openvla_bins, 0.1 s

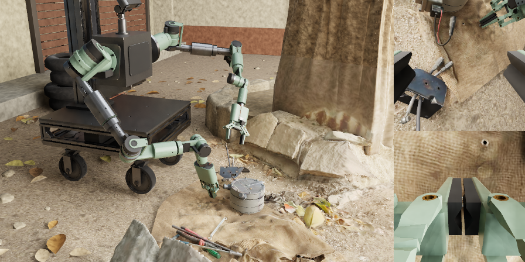R 75 300 1856, 23 78 58, 76 22 -61, 2. L 192 56 2001, -19 93 -30, -84 -31 -45, 75. Camera 962, 0 -94 -34

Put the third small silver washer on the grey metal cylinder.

127 131 128 125 131 125 64 128 128 128 128 128 128 255
